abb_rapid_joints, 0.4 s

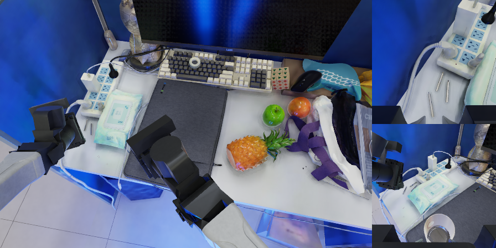R joints 50 110 92 -8 0 0, 364 122 198, 59 68 -44, 76 -66 0, 39. L joints 11 99 59 -6 -14 -13, 414 413 66, 63 36 -69, 50 -87 0, 25. Camera 159 -20 763, 47 12 -88, 20 -98 -2
T_ROB_R: MoveAbsJ [49.7,109.8,91.8,-8.3,0.5,0.2], vmax, fine, tool0;
T_ROB_R: g_MoveTo 39.2;
T_ROB_L: MoveAbsJ [10.7,98.6,59.2,-5.6,-13.9,-13.5], vmax, fine, tool0;
T_ROB_L: g_MoveTo 24.9;

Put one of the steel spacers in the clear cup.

T_ROB_R: MoveAbsJ [38.4,100.6,80.9,-10.1,4.0,2.5], vmax, fine, tool0;
T_ROB_R: g_MoveTo 39.3;
T_ROB_L: MoveAbsJ [11.2,100.9,57.5,-1.2,-15.5,-14.3], vmax, fine, tool0;
T_ROB_L: g_MoveTo 24.2;
